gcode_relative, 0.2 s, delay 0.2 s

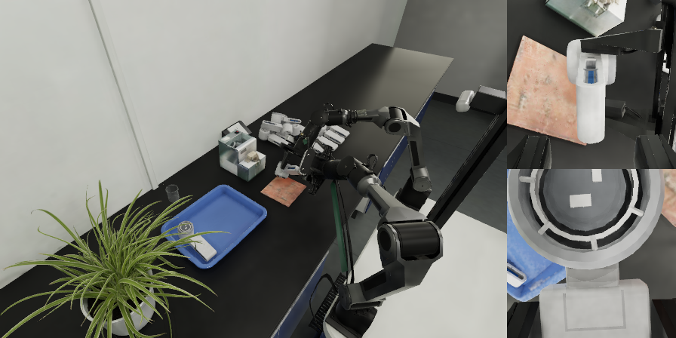R 400 13 155, 10 62 -78, -67 -54 -51, 44. L 307 59 232, 73 -33 -60, 15 -78 61, 40. Camera 0 741 842, 48 -60 -64, -78 -62 0

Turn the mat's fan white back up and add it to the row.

T1 G91 G1 X0.0 Y0.0 Z0.0 A0.0 B0.0 C0.0 S0.0
T2 G91 G1 X16.2 Y-9.6 Z-12.7 A-0.2 B0.3 C0.3 S39.3
